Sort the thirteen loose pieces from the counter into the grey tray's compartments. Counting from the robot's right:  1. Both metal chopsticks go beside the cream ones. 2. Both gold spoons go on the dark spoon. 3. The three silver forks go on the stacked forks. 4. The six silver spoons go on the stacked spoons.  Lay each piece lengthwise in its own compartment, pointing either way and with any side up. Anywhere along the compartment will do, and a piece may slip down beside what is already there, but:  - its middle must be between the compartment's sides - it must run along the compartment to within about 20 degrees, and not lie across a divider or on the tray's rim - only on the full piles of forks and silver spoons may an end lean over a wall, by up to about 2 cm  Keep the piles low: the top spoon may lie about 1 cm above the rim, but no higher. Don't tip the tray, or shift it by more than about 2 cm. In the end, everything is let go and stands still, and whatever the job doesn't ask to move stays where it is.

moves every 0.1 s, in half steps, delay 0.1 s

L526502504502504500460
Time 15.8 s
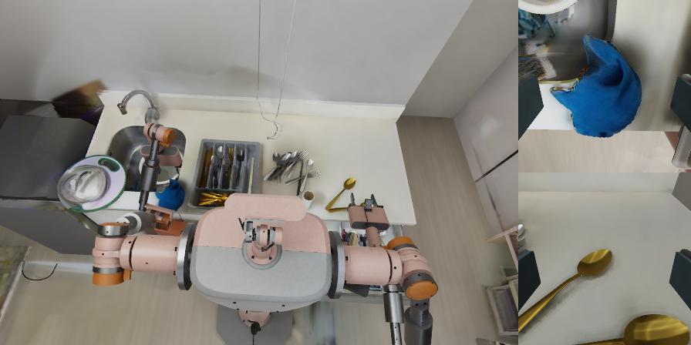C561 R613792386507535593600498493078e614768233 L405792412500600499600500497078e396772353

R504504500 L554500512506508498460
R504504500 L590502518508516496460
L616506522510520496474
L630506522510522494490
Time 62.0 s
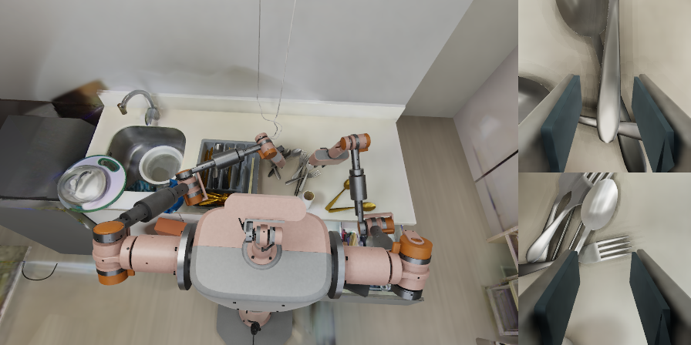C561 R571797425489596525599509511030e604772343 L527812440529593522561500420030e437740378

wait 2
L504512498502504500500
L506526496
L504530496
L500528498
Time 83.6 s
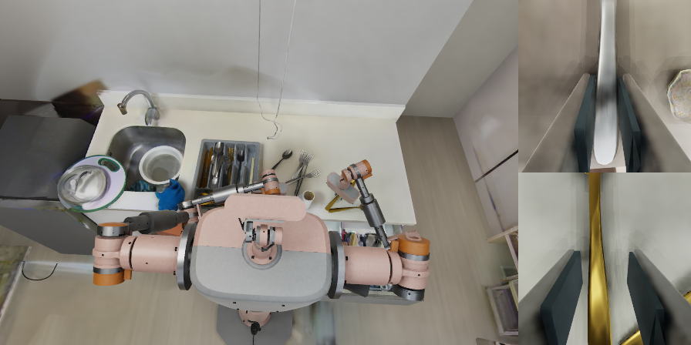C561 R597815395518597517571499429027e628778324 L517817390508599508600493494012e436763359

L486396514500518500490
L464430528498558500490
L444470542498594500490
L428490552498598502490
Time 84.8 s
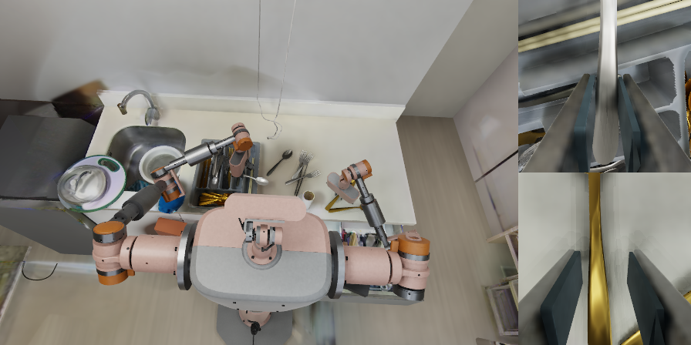C561 R597815395518597517571499429027e628778324 L482798414500599490458491410012e413743382

L426494552504600504490e468486510
L426494550504598504490e468500500
L430494548502596502490
L434498546502594502490
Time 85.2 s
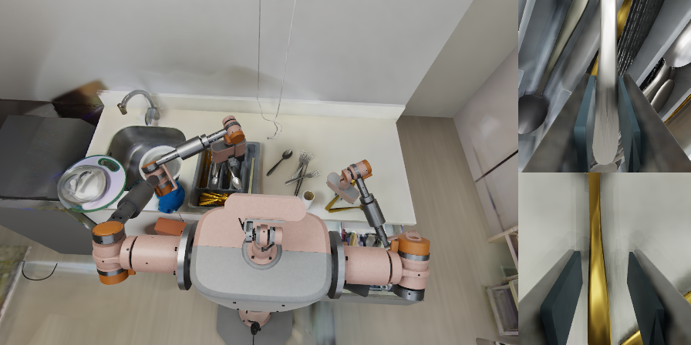C561 R597815395518597517571499429027e628778324 L467797424492600495407491466012e406738384

L436502544502590504490e458502496
L458524526502550504490e484534482
L478546510502506500490
L492532500
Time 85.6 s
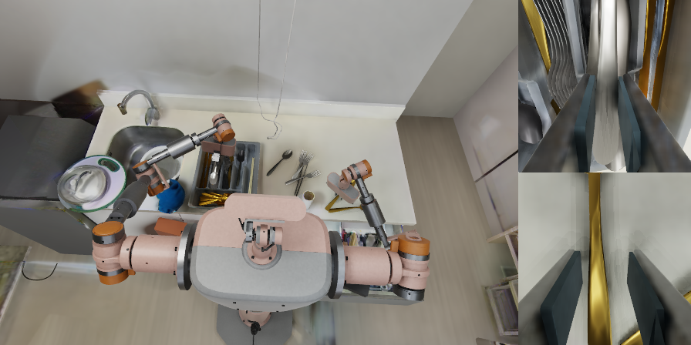C561 R597815395518597517571499429027e628778324 L456799432489599502402489514012e399739384

L498510498e504514492
Le506510494
hold
hold
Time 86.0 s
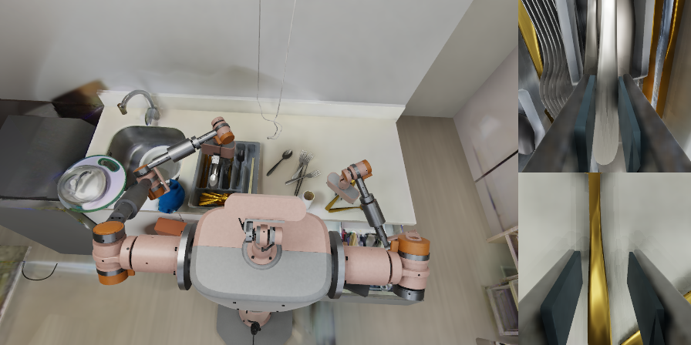C561 R597815395518597517571499429027e628778324 L456802432490599502402489514012e399742382

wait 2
L500508500
L500516498498502500490
L500518498e518528484
L500516500e522534480
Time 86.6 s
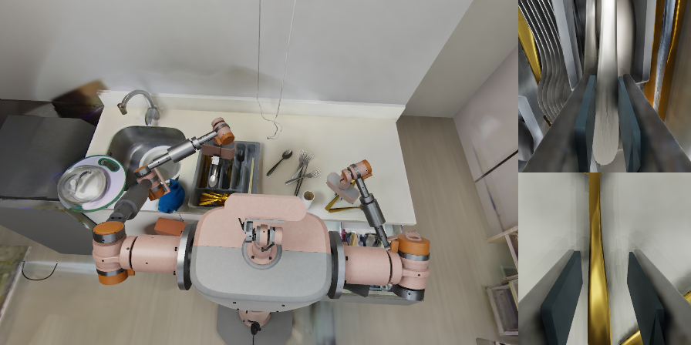C561 R597815395518597517571499429027e628778324 L456804432490599502402489515012e399743382

L502512498500498500514
L500504498500498500505
hold
Le506508496
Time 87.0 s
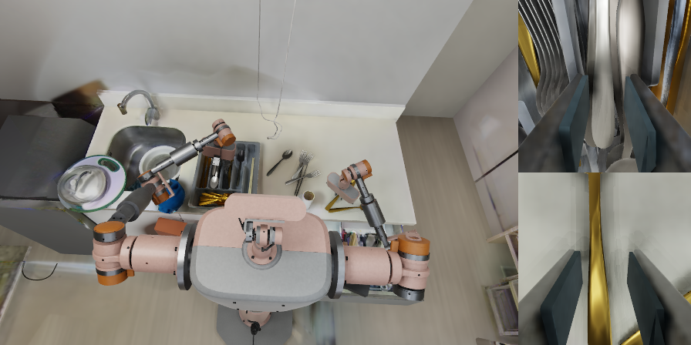C561 R597815395518597517571499429027e628778324 L456806432490599502402490515019e401747379

Le508508496
hold
hold
hold
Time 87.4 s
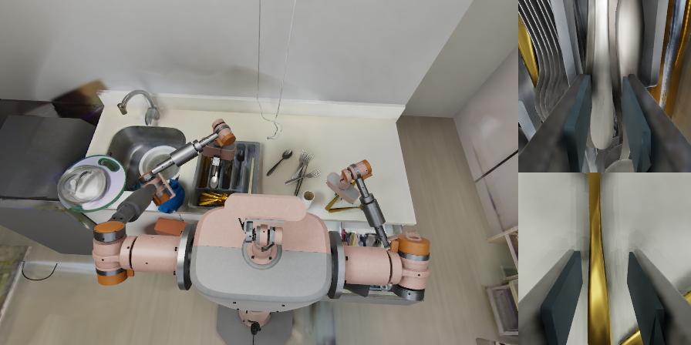C561 R597815395518597517571499429027e628778324 L456806432490599502402490514018e402747379

L504474500
L506446500
L538456502496464496500
L570478504494426492500
L588494502492412490500
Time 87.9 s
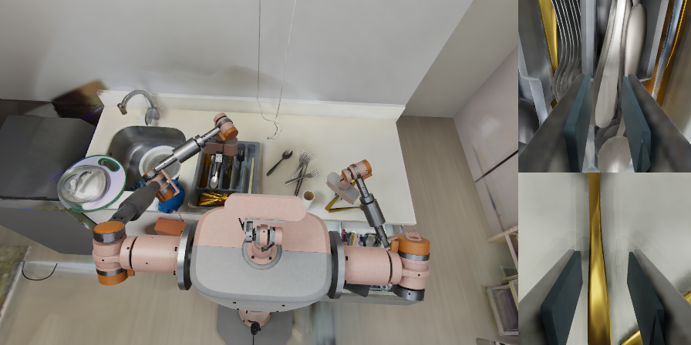C561 R597815395518597517571499429027e628778324 L461799432491600498401491494018e408745380

L594502502490408490500
L594504502490410488500
L594504502490410488500e554480500
L592506502492408488509e538486500
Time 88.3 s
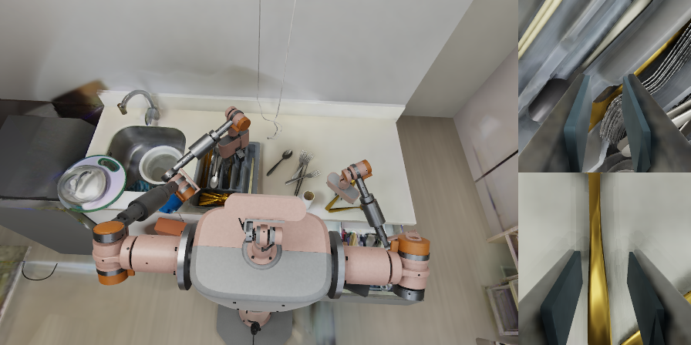C561 R597815395518597517571499429027e628778324 L479799432504599489428495431018e425744379

L590504504496410490509
L592504504502410488500
L592506502506408488500e522530474
L592506502506410488500e512522482
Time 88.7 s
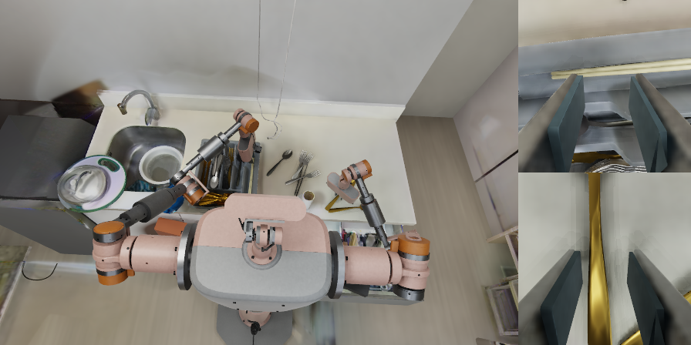C561 R597815395518597517571499429027e628778324 L498800434518598496493497400026e432744377

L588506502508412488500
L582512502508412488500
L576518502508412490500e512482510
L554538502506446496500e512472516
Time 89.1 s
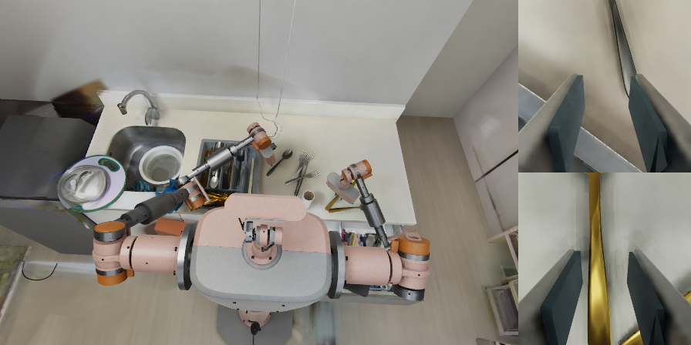C561 R597815395518597517571499429027e628778324 L517802435523596516561499421026e435746374

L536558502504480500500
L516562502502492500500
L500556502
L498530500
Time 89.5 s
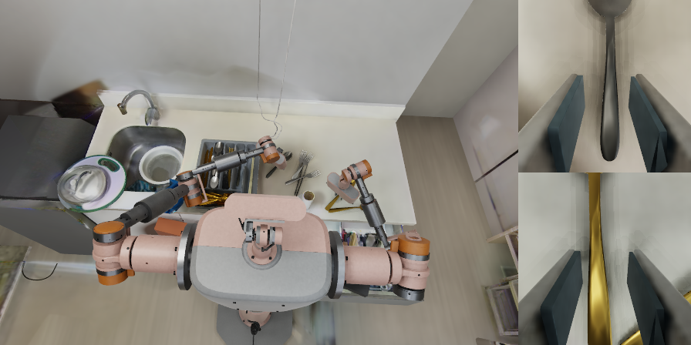C561 R597815395518597517571499429027e628778324 L524812435521595523574499433026e437741377

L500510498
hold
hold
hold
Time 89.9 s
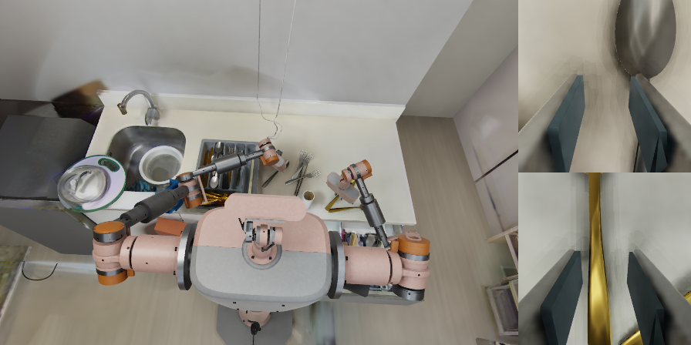C561 R597815395518597517571499429027e628778324 L524815435521595522574500433026e437742376

hold
L492494476498500502506
L486486452496500504506
L480492434492502508500
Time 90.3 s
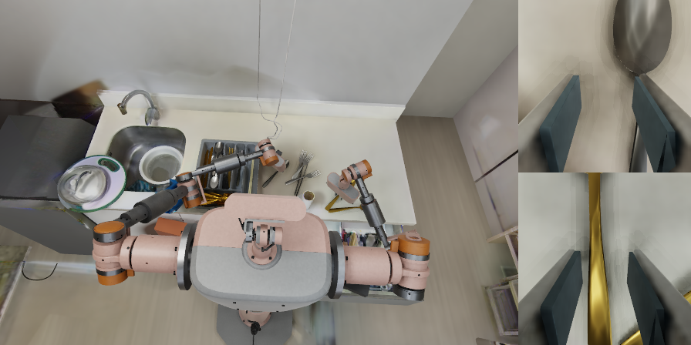C561 R597815395518597517571499429027e628778324 L523814432520595522575500433031e436744376

L476502426490502510500e504550464
L486520454494500506500e512554456
L500536478
L500534492
